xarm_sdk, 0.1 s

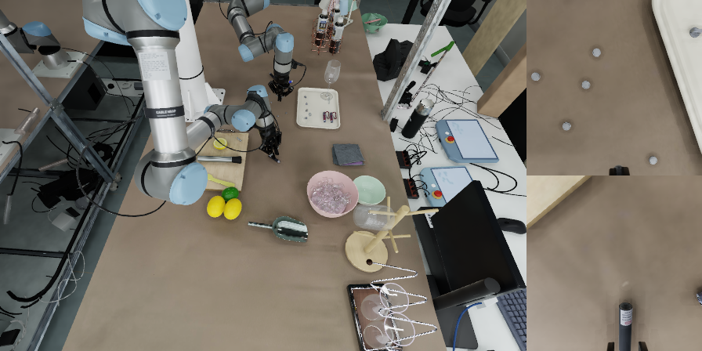R 422 -343 38, 28 -20 -94, 58 82 0, 24. L 435 -3 74, 0 1 -100, 93 -36 0, 7. Camera 417 -1132 1011, -3 57 -82, 100 6 0
right.set_servo_cartesian([422.0, -343.4, 38.5, 179.9, 20.1, 144.6])
right.set_gripper_position(236)
left.set_servo_cartesian([434.7, -3.0, 74.2, -179.8, -0.2, 68.9])
left.set_gripper_position(71)

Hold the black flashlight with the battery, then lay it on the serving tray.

right.set_servo_cartesian([422.0, -344.3, 24.9, 179.9, 20.1, 144.1])
right.set_gripper_position(234)
left.set_servo_cartesian([434.7, -2.8, 74.0, -179.8, -0.2, 68.9])
left.set_gripper_position(0)
